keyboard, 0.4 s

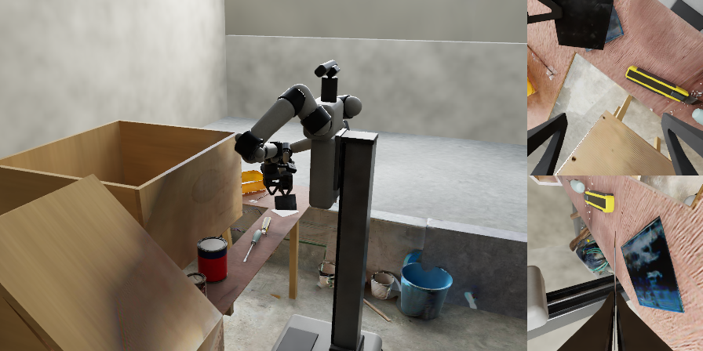R 103 853 2063, -4 46 -89, 2 89 46, 2. L 28 745 1907, -2 94 34, 18 34 -92, 89. Camera 919, 0 34 94, 100 0 0

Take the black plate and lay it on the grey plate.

R> d2 f16 w1 x2
